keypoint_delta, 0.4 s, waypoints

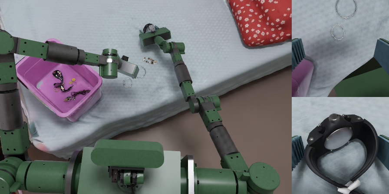R 34 1214 876, -28 58 77, 94 0 34, 85. L -82 1047 526, 11 97 23, 92 -1 -39, 86. Camera 1237, 1 93 36, 100 -2 0

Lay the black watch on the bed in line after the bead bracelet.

R500499500553500521448500482 L500499502501500502501500501
